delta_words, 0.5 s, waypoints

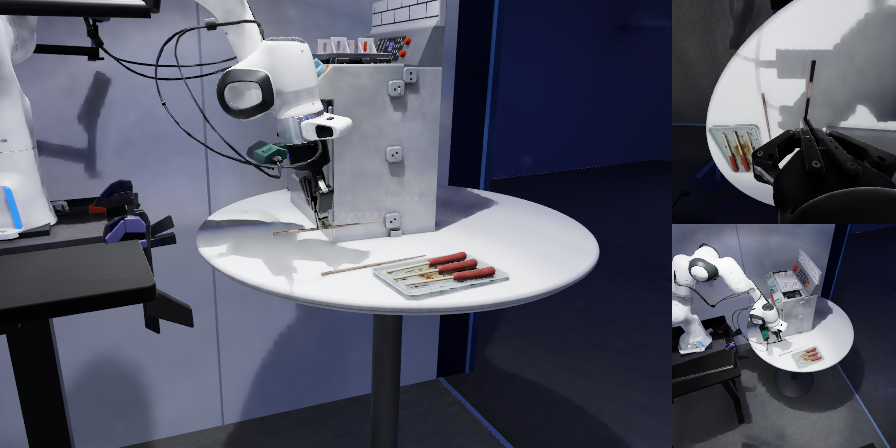R -27 294 971, 18 98 6, -36 1 93, 4. Camera 367, 0 29 96, 100 0 0

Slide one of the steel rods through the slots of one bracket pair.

R left 81 up 96 near 19 tipaway 1 ccw 10 tipleft 3 close 4
